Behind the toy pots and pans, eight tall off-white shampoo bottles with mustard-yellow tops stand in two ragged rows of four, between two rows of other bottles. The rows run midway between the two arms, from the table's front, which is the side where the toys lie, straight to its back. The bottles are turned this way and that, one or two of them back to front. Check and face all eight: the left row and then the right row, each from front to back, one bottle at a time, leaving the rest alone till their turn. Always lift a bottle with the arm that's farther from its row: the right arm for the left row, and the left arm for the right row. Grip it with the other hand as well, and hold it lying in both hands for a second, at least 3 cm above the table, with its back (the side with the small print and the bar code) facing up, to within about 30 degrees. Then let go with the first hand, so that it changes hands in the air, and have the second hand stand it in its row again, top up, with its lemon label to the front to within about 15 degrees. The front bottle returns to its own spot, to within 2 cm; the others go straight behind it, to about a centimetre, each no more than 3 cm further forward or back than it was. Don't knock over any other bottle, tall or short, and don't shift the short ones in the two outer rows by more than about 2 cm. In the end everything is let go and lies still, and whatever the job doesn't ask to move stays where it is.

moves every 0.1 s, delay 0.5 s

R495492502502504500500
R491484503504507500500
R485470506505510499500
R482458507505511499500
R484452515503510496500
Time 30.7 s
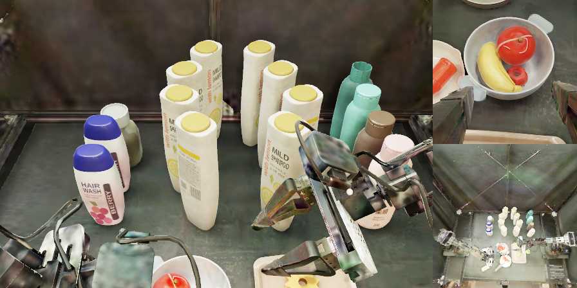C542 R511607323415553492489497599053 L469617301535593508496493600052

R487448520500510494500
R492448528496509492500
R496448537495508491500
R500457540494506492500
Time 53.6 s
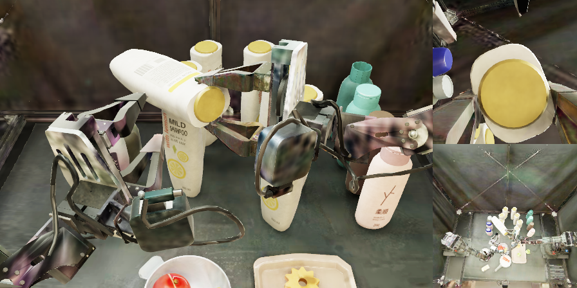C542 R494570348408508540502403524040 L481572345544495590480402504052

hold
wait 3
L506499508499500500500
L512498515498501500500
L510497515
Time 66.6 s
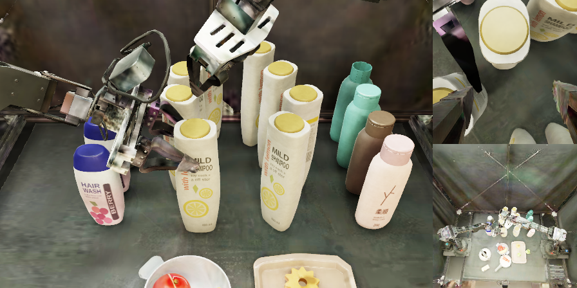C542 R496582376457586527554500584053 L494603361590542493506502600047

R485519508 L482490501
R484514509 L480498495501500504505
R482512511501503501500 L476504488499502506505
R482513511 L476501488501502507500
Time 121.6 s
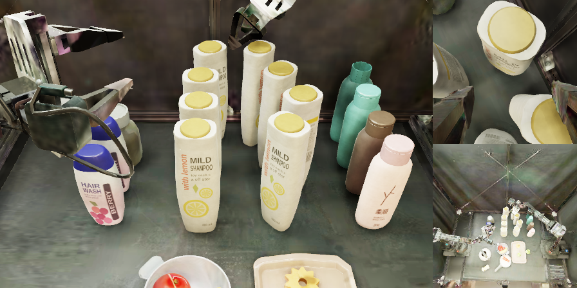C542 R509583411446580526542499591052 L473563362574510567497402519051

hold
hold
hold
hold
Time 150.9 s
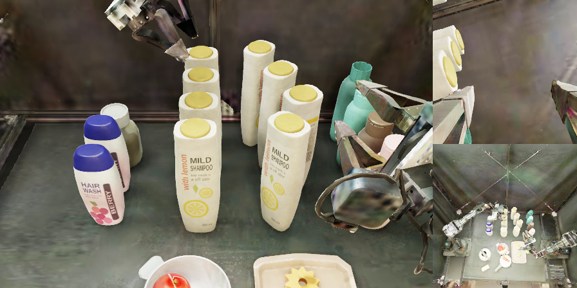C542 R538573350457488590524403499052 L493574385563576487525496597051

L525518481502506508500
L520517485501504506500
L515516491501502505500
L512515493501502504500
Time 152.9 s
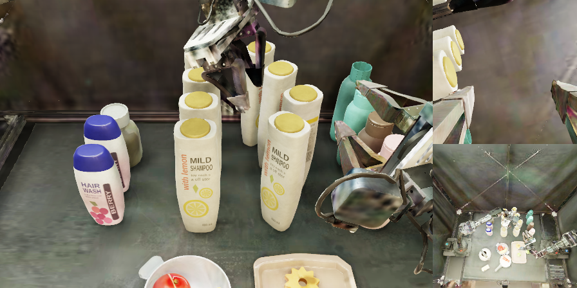C542 R538573350457488590524403499052 L513584369542588480542500591051

R502500498500502501500 L509512495
R502501495499503502500 L518523492
R501501495 L515521493
R500499492499501503500 L515518492
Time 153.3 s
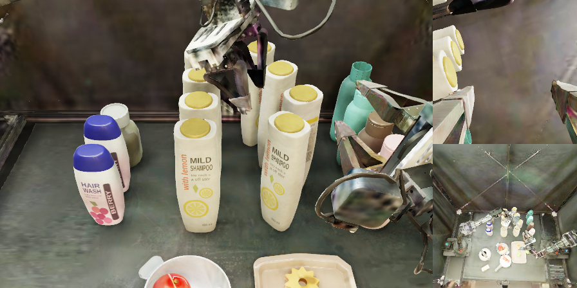C542 R538573350457488590524403499052 L513584369543588481542500591051

R501499492499502503500 L517517493
R500498493499501503500 L518516493
R498498495 L518510492
R498498496 L515504494
R498498497 L512501496
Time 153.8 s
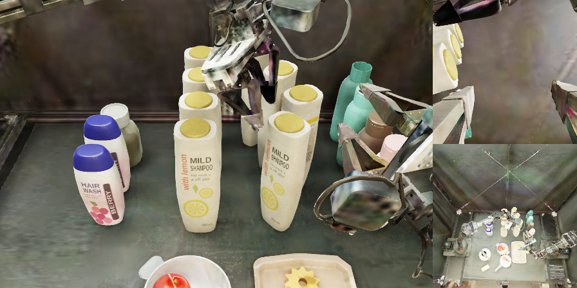C542 R539574349460488591525403498052 L518591366542588480542500591051

R498498497 L507499498
R498498497 L502499500
R498498498 L500498501
R499498499
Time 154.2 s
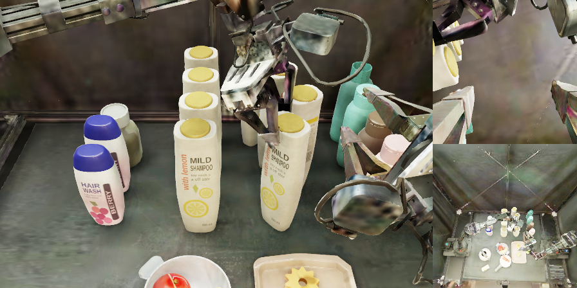C542 R540574348462488592526403498052 L525596363542589480542500591051

hold
hold
L500498500500500500460
L500498500500500500460
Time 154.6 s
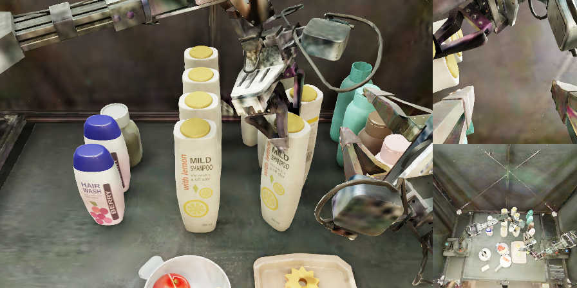C542 R539573348462488591527404498052 L526597363542589480542500591051

L500499501500500499460
L500498501500500499460
L500498500500500499460
L499498500
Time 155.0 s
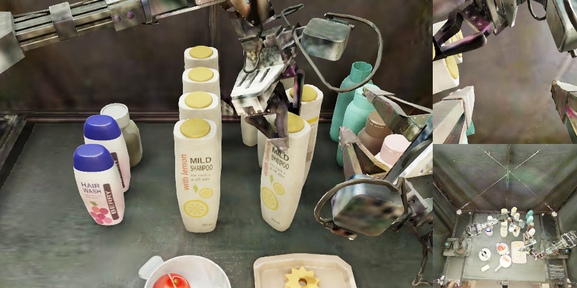C542 R539573347462488592527404499052 L526597363542589480542500591046

hold
hold
hold
L499493500
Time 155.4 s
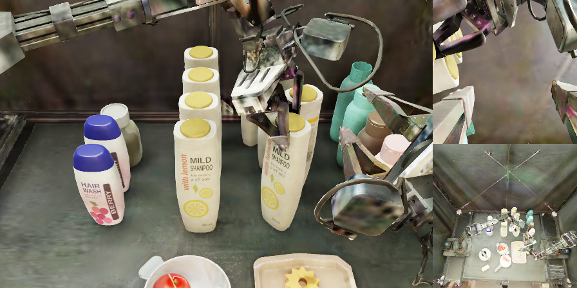C542 R539573347461488591527404499052 L526597363542589480542500591042

L498489500
L498477500
L501466501
L498461497501498498490
L494463493
L492463491501497499490
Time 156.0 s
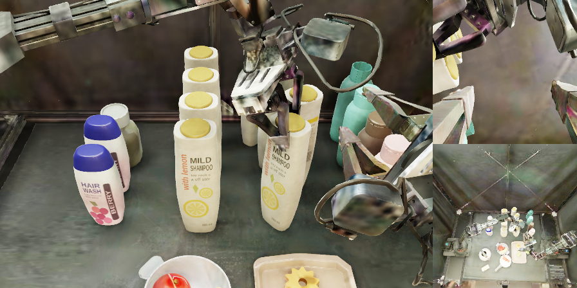C542 R539573347461488591527404499052 L526596362541589480543501590042

L492456486503498497490
L490451483504498495490
L489447480505498493490
L492457486504498494490
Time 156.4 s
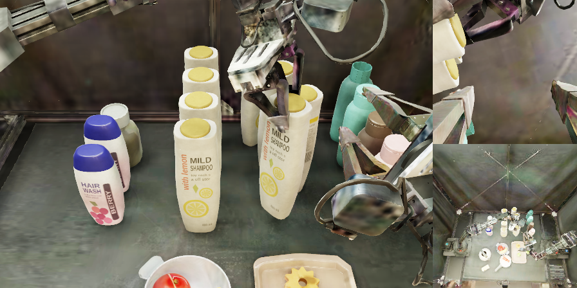C542 R539573347461488591527404499052 L525587362542589480542501591042

L492460486507498493490
L491461485509497493490
L490456483511497491490
L490455479513498490490
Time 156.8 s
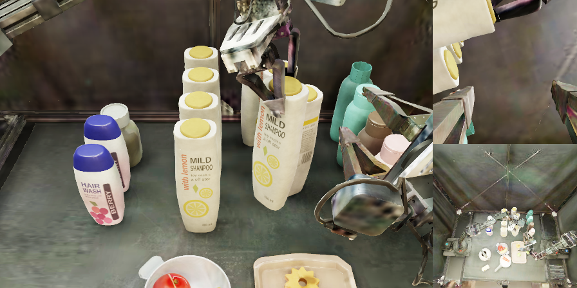C542 R539573347461488591527404499052 L522575357543589484538498592042

L490457479515497489490
L492465485513497490490
L493467485515498488490
L493468486517497487490
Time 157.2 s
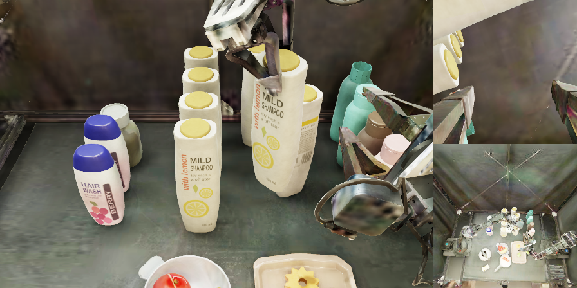C542 R539573347461488591527404499052 L519563352549587493536487593042

L495468487519497485490
L497471486520498484490
L501480490520498484490
L504485495521498484490
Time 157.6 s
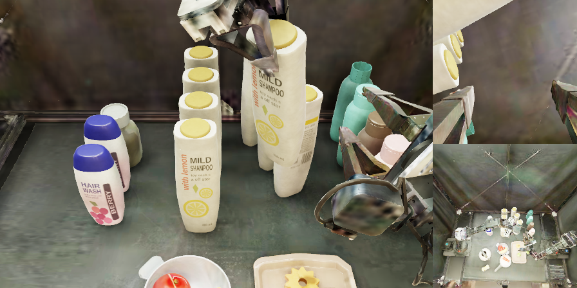C542 R539573347461488591527404499052 L516552346558581507532469590042

L507494500521498485490
L510500503522498485490
L512506506522499486490
L513511507523500487490
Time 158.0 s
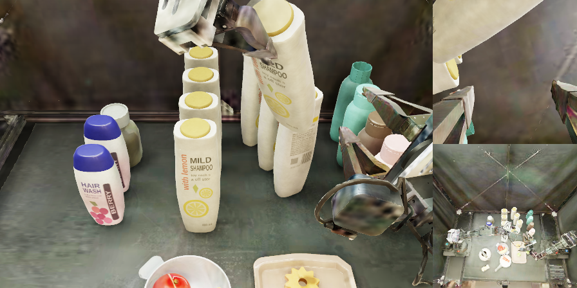C542 R539573347461488591527404499052 L515544340570567525523446581042

L514515509522502487490
L514517510522503488490
L513520512521505490490
L513522514520505492490
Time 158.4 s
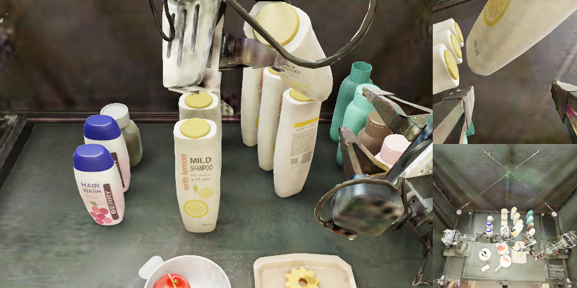C542 R539573347461488591527404499052 L517546340577550538512429569042

L513524518517505494490
L513525517515505496490
L511520513512503498490
L510517511510503498490
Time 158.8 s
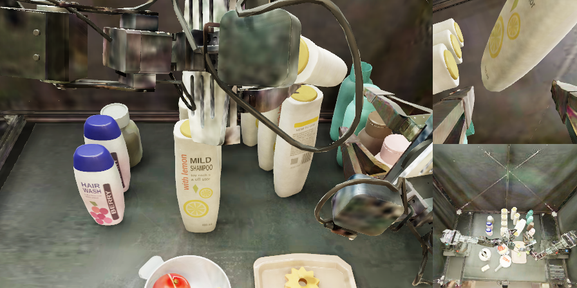C542 R539573347461488591527404499052 L521554343585527546500414551042

L509515510509503498490
L509514510508503498490
L507512510507502499490
L506509508506501499490
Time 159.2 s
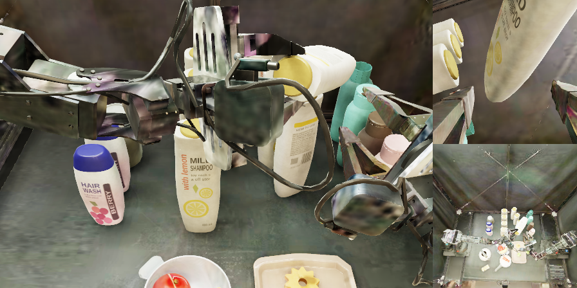C542 R539573347461488591527404499052 L524561347589515544496408539041

L506508507505501499490
L506509507505502498490
L506508508505502498490
L506509509506501498490
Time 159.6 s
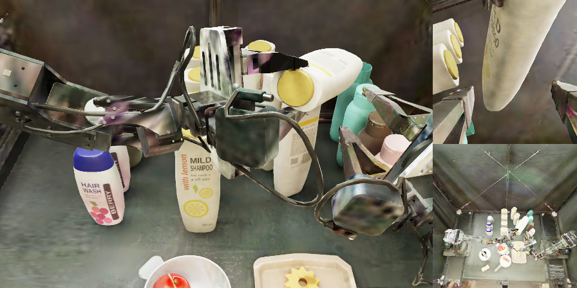C542 R539573347461488591527404499052 L526565349591510541495406535041

L505506507505500499490
L504504506504500499490
L503502505
L503501504
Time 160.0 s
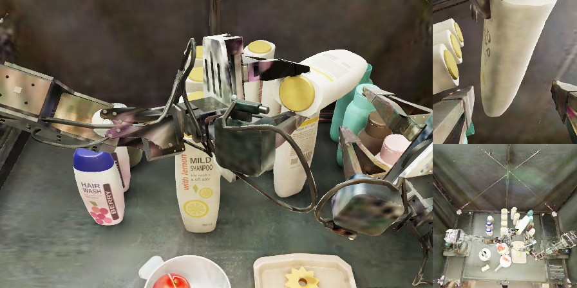C542 R539573347461488591527404499052 L527567350592508538494406532041

L503502505
L503502505
L502500504
L502498503
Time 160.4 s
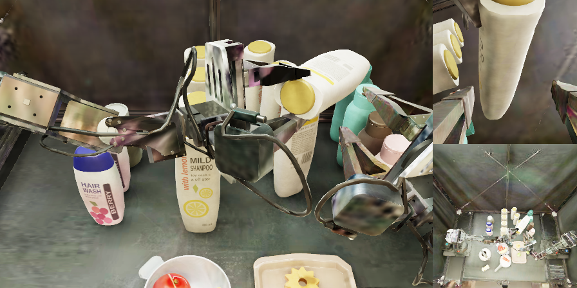C542 R539573347461488591527404499052 L527569351593506537494405530041

L502498501
L501497500
L501497500
L501497499
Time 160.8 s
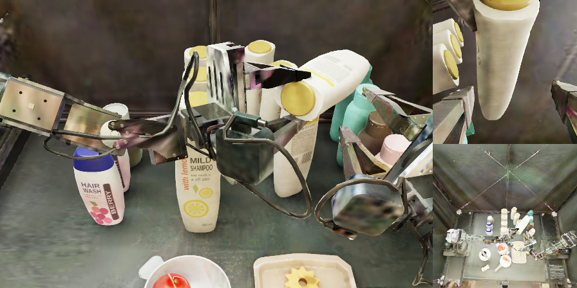C542 R539573347461488591527404499052 L528570352593506537494404529041

L501498499
hold
hold
hold
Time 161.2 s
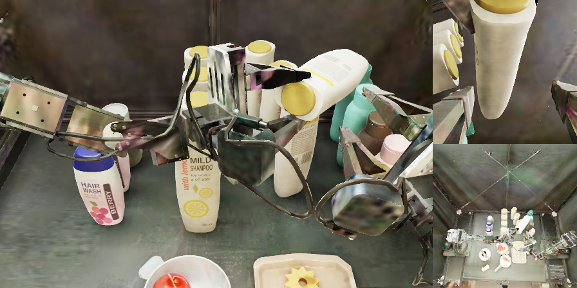C542 R539573347461488591527404499052 L528570352592505538494404528041

R493499509498497501500
R487498517496494502500
R490497517497496502500
R492498518497496503500
R492500516497495503500
R492499517496495503500
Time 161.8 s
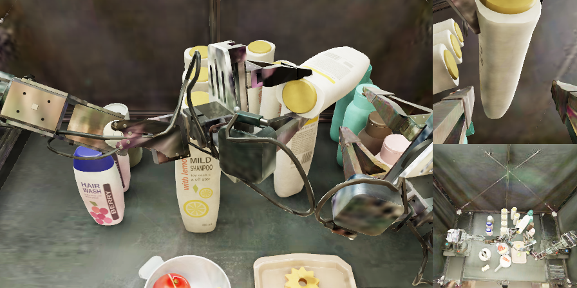C542 R538573347459488591527404500052 L528569352593505538493404528041

R496500513498497502500
R496500510
R496500509
R496500510
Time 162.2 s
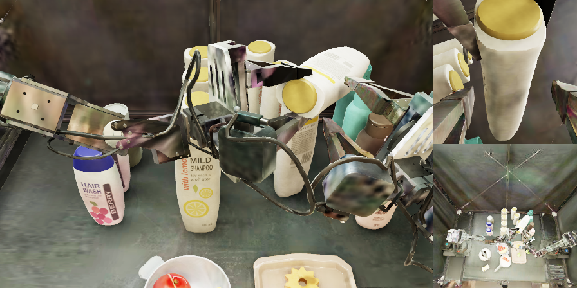C542 R534572352454491589530405505052 L528569352592505538493404528041

R496500509
R495500508
R494499508
R495499507
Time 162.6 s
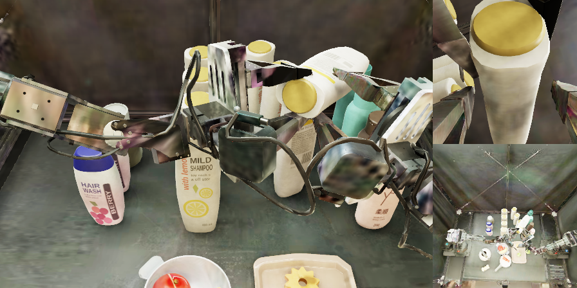C542 R532572356451492587531405509052 L528569352592505538493404528041

R497500505
R498501503
R499500503
R499500502
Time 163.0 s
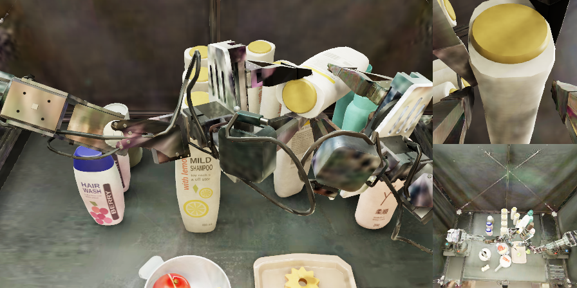C542 R531572358451492587531405508052 L528569352592505538493404528041

R499500502
R499500503
R500500502499501500460
R500500501500500500460
R500501500500500500462
R500500500500500500463
